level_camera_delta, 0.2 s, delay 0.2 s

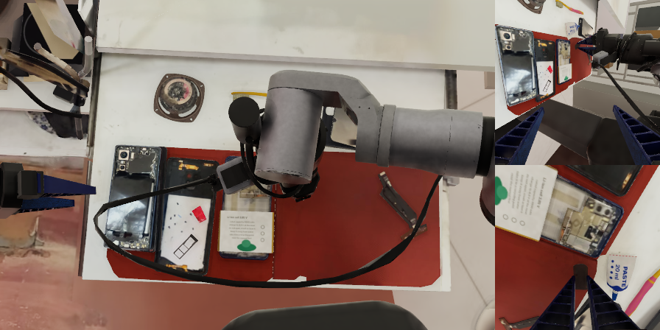R 66 1042 212, 0 100 0, -36 0 93, 18. L -222 887 141, 87 49 8, 49 -87 4, 95. Camera 1080, 0 98 20, 100 0 0

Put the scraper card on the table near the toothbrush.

R460480529500501500494 L500500500500500500500
